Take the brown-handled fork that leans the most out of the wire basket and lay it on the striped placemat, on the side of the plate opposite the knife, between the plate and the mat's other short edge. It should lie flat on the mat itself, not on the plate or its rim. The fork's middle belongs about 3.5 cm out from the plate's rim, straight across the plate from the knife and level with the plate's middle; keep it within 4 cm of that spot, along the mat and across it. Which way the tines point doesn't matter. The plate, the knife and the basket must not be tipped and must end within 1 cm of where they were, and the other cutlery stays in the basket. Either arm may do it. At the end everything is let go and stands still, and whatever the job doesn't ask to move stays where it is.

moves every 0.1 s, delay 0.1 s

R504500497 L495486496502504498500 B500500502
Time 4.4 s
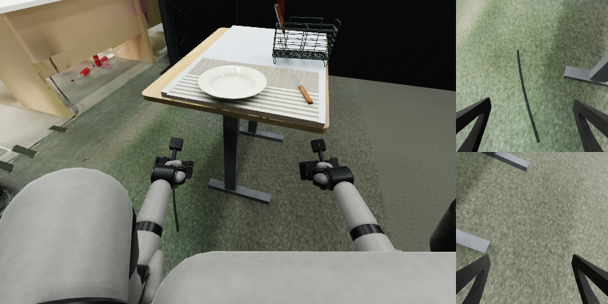C545 R586658387513567573598480501089e577604271 L449658389490567573598518496089e456604271

R507500495 L488471493504509497500
R509500493 L482467491504510497500
R508499494 L480470489504510497500
R506499494 L486471487504511496500
R507500494 L487471488504510497500
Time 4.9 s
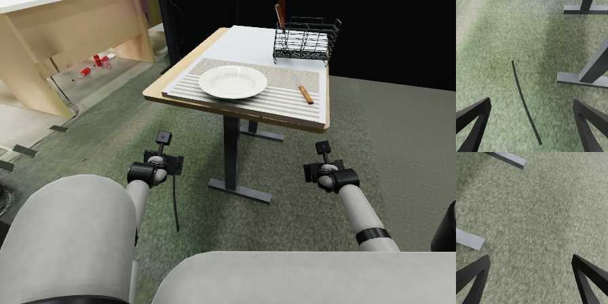C545 R590659385514567573598478501089e579605269 L444645385507563578598511483089e447603264

R507500494 L486469490504510497494
R506499494 L489468490504512496494
R506498495e500502493 L487469490504511497500
R507499494 L488469490504511497493
R507500494 L490468489505511497493
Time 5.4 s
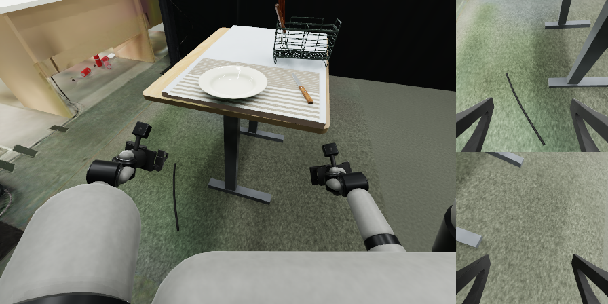C545 R595659382514567573598479501089e581605265 L437630381525556579594505467082e436598256

R506500494 L489469490505510497500
R507499494 L491469490504511497493
R508498495 L490469489504512496493
R506498495 L489469490504511497500
R506499495 L489470490504511497493
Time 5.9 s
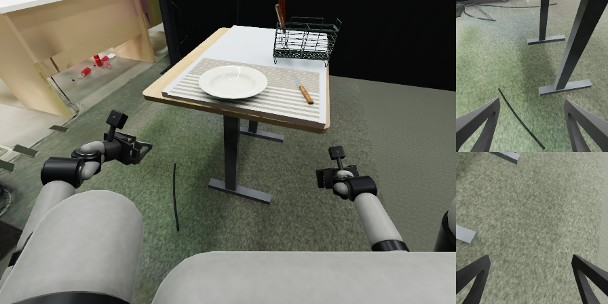C545 R600659379514568572598478501089e582605262 L431613376543547577587502450069e430594252

R506498495 L489472490504510496493
R505499495 L488472491504509497500
R502498497 L494483494502506499500
R500499499 L495485496502505499493
R501498499 L496483496502506498493
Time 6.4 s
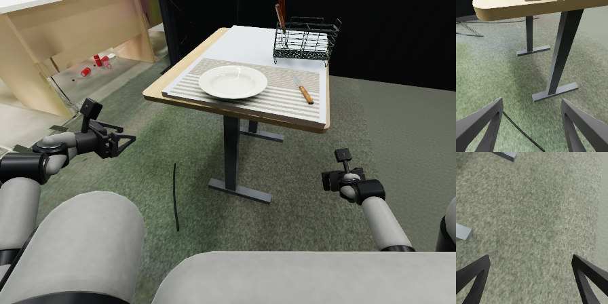C545 R604659376514568572598478501089e584605260 L426602372556540572579499439061e426590251

R502498498 L493483496502505499500
R501498498 L495483498503505500500
R499498500 L497486498503504500500
R499498500 L497489498502503500500
R500498500 L498489498502503500500
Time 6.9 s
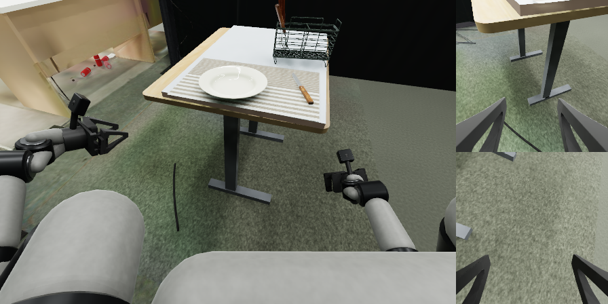C545 R606659375514568572598478501089e585605259 L424596370563536569574499433055e425588251

R499498500 L498489499501503500500
R499498500 L498488499502503500500
R498498500 L498489499502502500500
R497498500 L499493500
R497498501 L500496500
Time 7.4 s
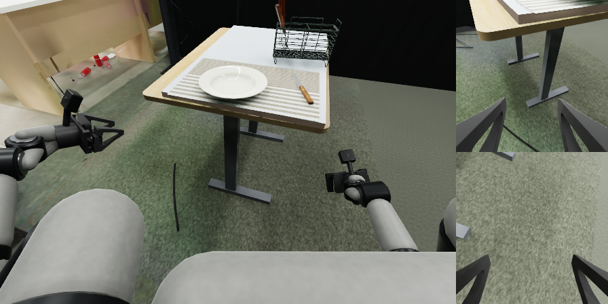C545 R607659375514568572598478501089e585605259 L423593369565534568572499431055e424588252

R497498501 L501497500
R498498501 L501496500
R497498502 L501496500
R498498501 L501496500
R498499501 L501497500
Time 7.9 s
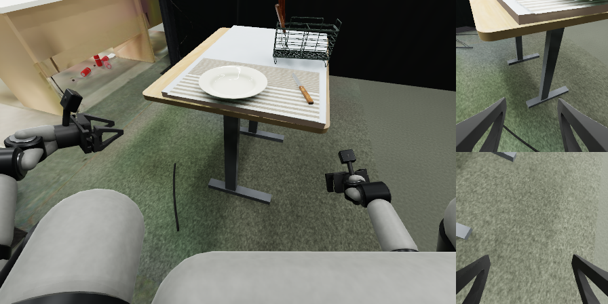C545 R606659375514567573598479501089e585605258 L423593369565534568572499431055e424587252

L500498500
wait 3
R500493500e500493500 L500492500e499492501
R500486500e500486500 L500485500e499485501
R500480500e500480500 L500480500e499479501
R500478500e500478500 L499478500e500478501
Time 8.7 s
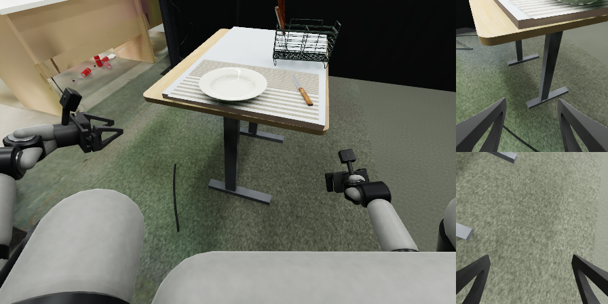C545 R606658375513567573598479501089e585604258 L423591369566534567572499430055e424586252

R500477500e500477500 L499479500e500477501
R500478500e500477500 L499479500e500477501
R500477500e500478500 L500478500e500478501
R500478500e500478500 L500479500e500478501
R500478500e500478500 L500479500e500478501
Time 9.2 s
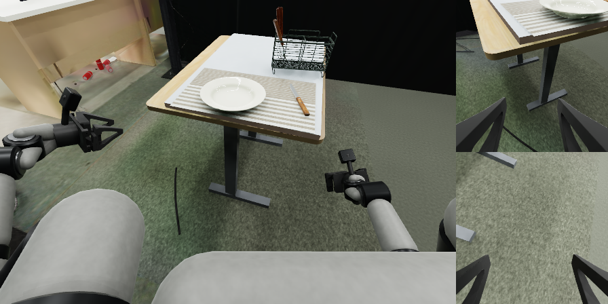C546 R606658371514567573598479501089e584604255 L422591366566534567571500430055e423586249

R500478500e500477500 L500479500e500477501
R500478500e500477500 L499479500e500477501
R500478500e500478500 L499480500e500478501
R500477500e500478500 L500479500e500478501
R501478500e500478500 L500479500e500478501
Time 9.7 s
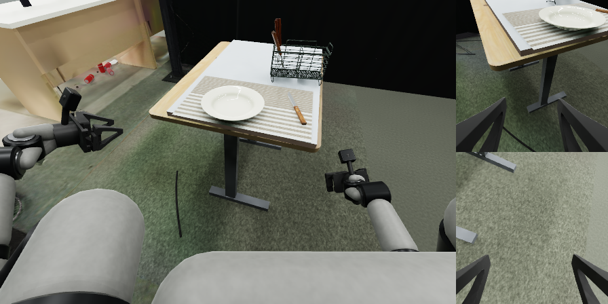C546 R601657366514567573598479500089e579603250 L418590362566534567571500430055e418585245

R500478500e500477500 L499479500e500477501
R501478500e500477500 L499480500e500478501
R501478500e500477500 L500479500e500478501
R500477500e500478500 L500479500e500478501
R500477500e500478500 L500479500e500478501
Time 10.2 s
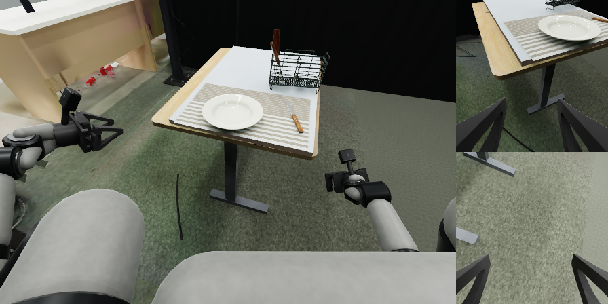C547 R603657365513567573598479502089e582604248 L419591358566534568572500430055e421586241

R501478500e500478500 L500479500e500478501
R501478500e500477500 L499479500e500478501
R501478500e500477500 L499479500e500477501
R501477500e500477500 L499479500e500477501
R500477500e500478500 L500479500e500478501
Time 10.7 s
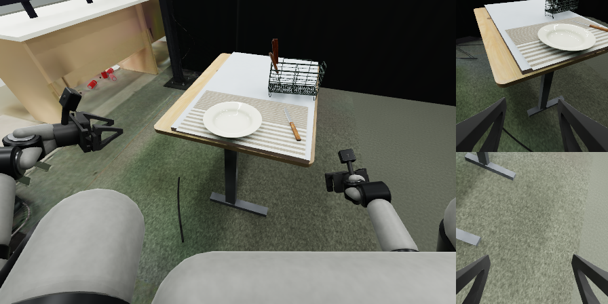C546 R604655371513567573598479502089e583601255 L421588365565534568572500431055e422583248

R501478500e500478500 L500479500e500478501
R501478500e500478500 L500480500e500478501
R501478499e500477500 L499479500e500478501
R501478500e500477500 L499479500e500477501
R501478500e500477500 L500479500e500478501
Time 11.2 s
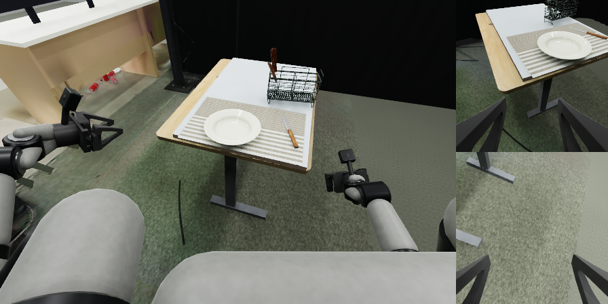C546 R605656368513567573598479501089e583603252 L421590363566534567571500430055e422585246

R501478500e500478500 L500479500e500478501
R501477500e500478500 L500480500e500478501
R501477500e500478500 L499480500e500478501
R501478500e500477500 L499479500e500478501
R501480500e500480500 L500482500e500480501
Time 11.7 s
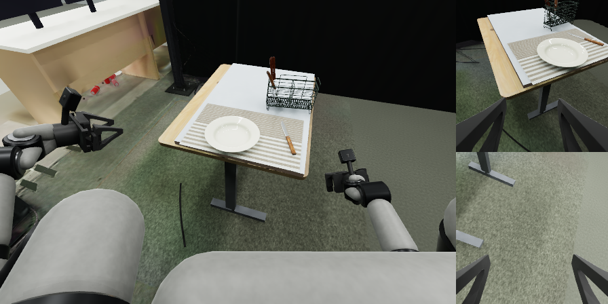C546 R610660371513567573598479501089e589607254 L427593365566534567572500430055e428588248

R501487500e500487500 L500489500e500487501
R501494500e500493500 L499497500e501494501
R502500498e499495500 Le502497501
R502500498e499495500 Le502497501
R502500498e499495500 Le502497501
R502500498
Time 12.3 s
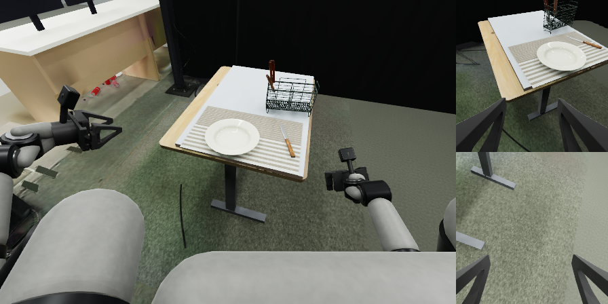C546 R604658370512567574598480502089e584605253 L421591363566534567572500430055e422587247

hold
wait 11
B504496497
B507493495
B511490493
B513487492
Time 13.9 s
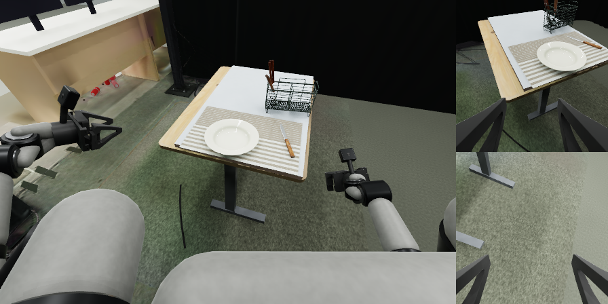C546 R605658370513567573598480501089e585605253 L422591364566534567572500430055e423587247

B514487491
B514486491
B514486491
B514486491
B514486492
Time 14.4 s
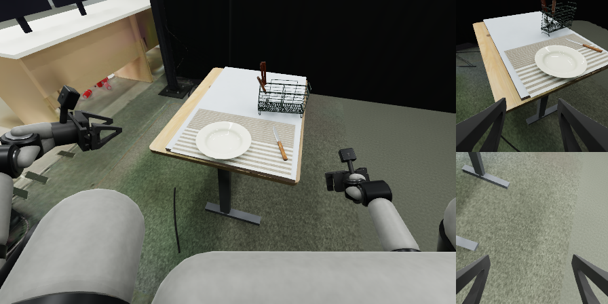C546 R605657371513567573598480501089e584604254 L421590366566534567571500430055e422586249

B514487492
B514487492
B514487491
B514487491
B514486491
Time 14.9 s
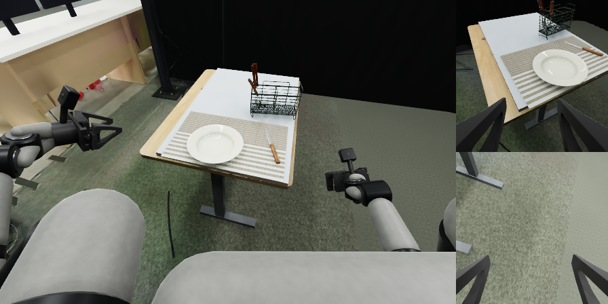C546 R603657375514567573598480500089e581605259 L419591372567534566571500429055e418586255

B514486491
B514486492
B514486492
B514487492
B514487491
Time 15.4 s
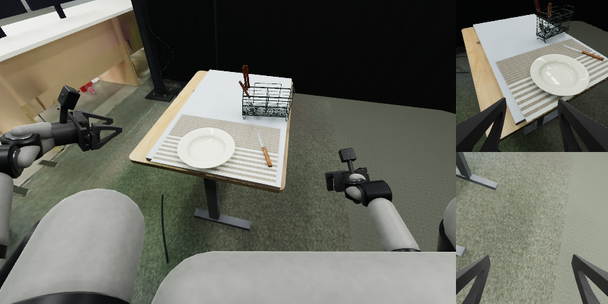C545 R606654375514567573598480500089e584602259 L423588371567534567571500429055e422583254

B514487491
B514487491
B514486491
B514486492
B514486492
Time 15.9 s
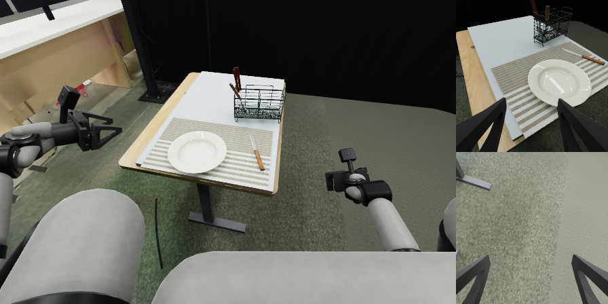C545 R605656372513567573598480501089e584604256 L422590367566534567571500430055e422585250

B514486492
B514487491
B514487491
B514487491
B514487492
